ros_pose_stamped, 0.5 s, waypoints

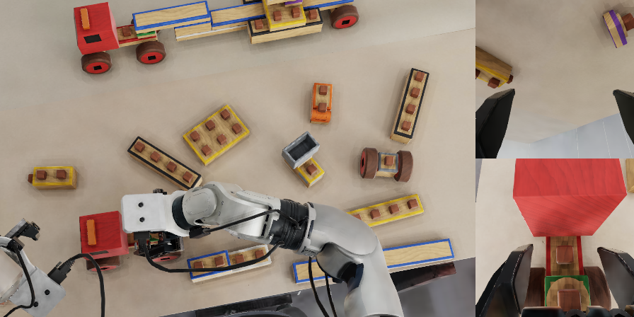R 252 148 69, -4 71 -71, 100 5 0, 55. L 234 328 112, 31 24 -92, -66 75 -3, 80. Camera 70 17 929, 31 -3 -95, -10 -100 0
right_pose: {position: {x: 0.2521, y: 0.1485, z: 0.0688}, orientation: {x: -0.635, y: -0.671, z: -0.264, w: 0.276}}
right_gripper: {position: 0.0547}
left_pose: {position: {x: 0.2338, y: 0.3281, z: 0.1115}, orientation: {x: -0.347, y: 0.916, z: 0.057, w: 0.191}}
left_gripper: {position: 0.0796}

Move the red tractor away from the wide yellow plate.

right_pose: {position: {x: 0.2526, y: 0.1516, z: 0.0552}, orientation: {x: -0.636, y: -0.672, z: -0.261, w: 0.276}}
right_gripper: {position: 0.0514}
left_pose: {position: {x: 0.2337, y: 0.3281, z: 0.1114}, orientation: {x: -0.348, y: 0.916, z: 0.058, w: 0.191}}
